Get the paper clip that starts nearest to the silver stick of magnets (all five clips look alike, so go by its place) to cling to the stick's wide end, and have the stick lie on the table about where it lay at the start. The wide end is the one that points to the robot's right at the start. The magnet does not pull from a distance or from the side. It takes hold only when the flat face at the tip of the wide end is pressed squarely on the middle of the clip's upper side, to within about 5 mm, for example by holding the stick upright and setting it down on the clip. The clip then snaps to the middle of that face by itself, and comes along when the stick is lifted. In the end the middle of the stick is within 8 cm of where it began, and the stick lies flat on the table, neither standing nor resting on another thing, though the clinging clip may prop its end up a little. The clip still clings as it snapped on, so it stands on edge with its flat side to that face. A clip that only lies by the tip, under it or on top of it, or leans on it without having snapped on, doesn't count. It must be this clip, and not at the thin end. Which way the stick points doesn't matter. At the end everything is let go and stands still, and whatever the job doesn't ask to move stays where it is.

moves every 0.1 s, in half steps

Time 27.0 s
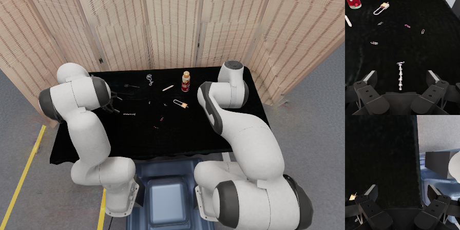C559 R557713376502600495494495400085e550625262 L416756420570571496496498400085e418630347

done
